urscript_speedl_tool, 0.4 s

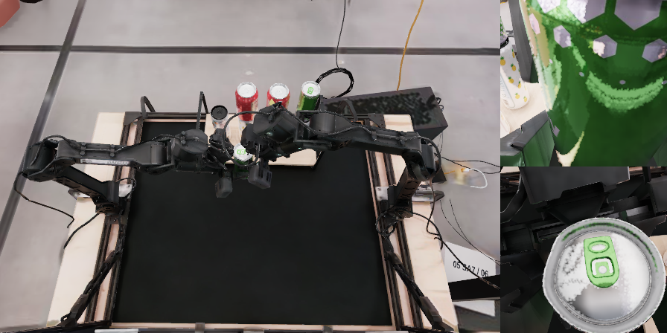R -19 740 348, -69 71 9, 14 0 99, 53. L -14 790 349, 91 39 11, 12 0 -99, 53. Camera 1048, 0 92 40, 100 0 0

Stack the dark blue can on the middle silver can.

speedl(in_tool([0.000, 0.000, 0.000, 0.00, 0.00, 0.00]), a=5) # right
rq_move(0) # right
speedl(in_tool([0.000, 0.000, 0.000, 0.00, 0.00, 0.00]), a=5) # left
rq_move(138) # left
